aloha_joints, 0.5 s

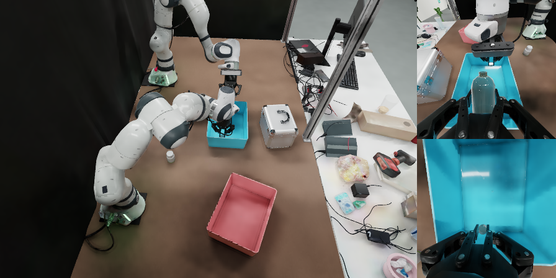R joints 17 37 32 -104 -25 132 -28, 443 -62 72, -3 0 -100, 100 -2 -2, 23. L joints -10 12 -22 -128 -68 144 116, 474 131 180, 0 -71 -71, -100 1 0, 55. Camera 431 -981 1180, -5 62 -78, 100 8 0
[-0.169, 0.212, -0.380, -2.230, -1.184, 2.505, 2.032, 0.63, 0.291, 0.646, 0.567, -1.818, -0.435, 2.312, -0.482, 0.26]

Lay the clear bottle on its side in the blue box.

[-0.169, 0.213, -0.380, -2.229, -1.184, 2.505, 2.032, 0.17, 0.333, 0.734, 0.517, -1.787, -0.500, 2.379, -0.458, 0.00]
